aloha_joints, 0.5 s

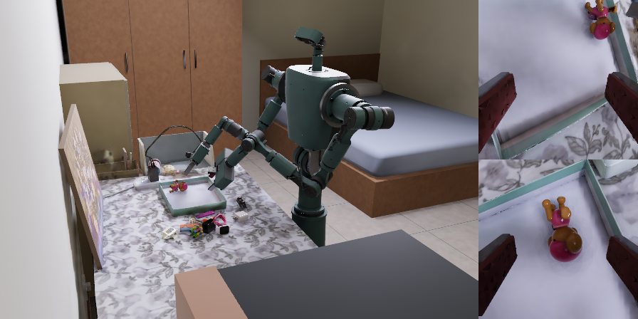R joints 121 -85 42 99 -3 -89 -110, 488 -259 94, 63 1 -77, -28 -93 -24, 59. L joints -95 -119 141 -96 7 79 -37, 433 -60 114, 35 -59 -73, -30 -80 51, 57. Camera 949 1675 872, -32 -88 -34, -94 35 0
[-1.662, -2.079, 2.460, -1.681, 0.125, 1.378, -0.650, 0.66, 2.106, -1.486, 0.726, 1.733, -0.048, -1.561, -1.922, 0.68]

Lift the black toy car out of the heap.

[-1.943, -2.214, 2.513, -1.300, -0.141, 1.885, -1.023, 0.65, 2.106, -1.486, 0.726, 1.733, -0.048, -1.561, -1.922, 0.69]
